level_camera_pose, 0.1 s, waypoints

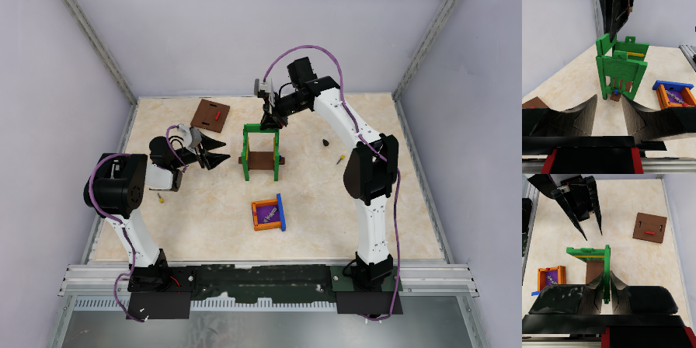R -15 662 544, -86 51 2, 3 1 100, 10. L -144 732 500, 94 -4 35, 35 2 -94, 48. Camera 862, -2 88 48, 100 3 0
R496666386414551502503501600010 L464683375594496535535502406048

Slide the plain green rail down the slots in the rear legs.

R496667386414550502504501600000
